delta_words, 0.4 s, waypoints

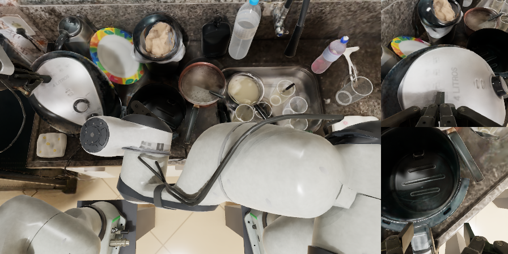R -142 787 195, 13 97 21, 77 3 -64, 75. L -436 653 347, 46 81 35, 60 0 -80, 1. Camera 974, 0 96 29, 100 0 0

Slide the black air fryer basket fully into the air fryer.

R left 45 down 10 near 10 tipaway 3 ccw 8 tipright 3 close 1 L right 2 down 11 away 3 cw 1 close 1
